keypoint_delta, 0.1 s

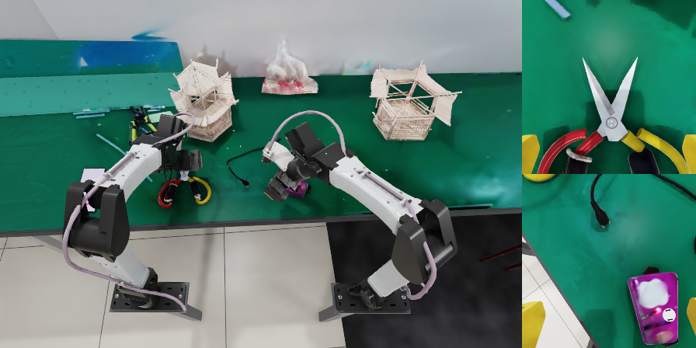R 54 780 417, -45 85 26, 52 1 86, 93. L -259 849 499, -5 93 37, 99 0 12, 93. Camera 929, 0 88 48, 100 0 0

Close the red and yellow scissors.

R506486498492496499493495509 L500500500505500500496500499
